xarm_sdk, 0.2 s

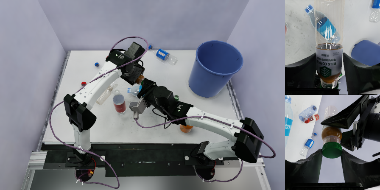R 302 -6 260, 75 59 -30, 12 32 94, 41. L 356 39 232, 48 -5 -88, 67 -62 41, 52. Camera -174 15 951, 51 0 -86, -1 -100 0
right.set_servo_cartesian([301.9, -5.9, 260.4, 107.6, 9.6, 131.5])
right.set_gripper_position(383)
left.set_servo_cartesian([356.3, 38.7, 232.1, 155.1, -15.2, 54.1])
left.set_gripper_position(489)

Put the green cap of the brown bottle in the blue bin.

right.set_servo_cartesian([277.4, -25.1, 265.9, 107.9, 17.2, 133.8])
right.set_gripper_position(0)
left.set_servo_cartesian([355.4, 39.3, 231.4, 155.4, -15.1, 53.6])
left.set_gripper_position(110)
